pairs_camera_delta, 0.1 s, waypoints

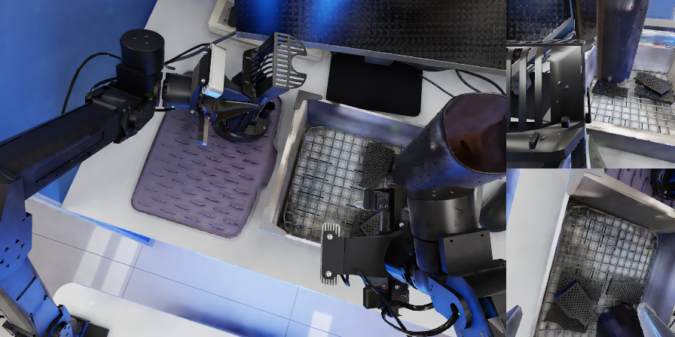R 161 99 576, -25 -6 97, -2 -100 -6, 88. L -6 -112 670, 98 9 16, -4 96 -29, 12. Camera 771, -1 -30 -96

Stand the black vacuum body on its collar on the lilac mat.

R: position x=+4 y=+0 z=+9 rotation rx=-1.3 ry=+1.1 rz=-7.5 | L: position x=-1 y=+1 z=+3 rotation rx=-1.0 ry=-0.8 rz=-0.6 grip=-12
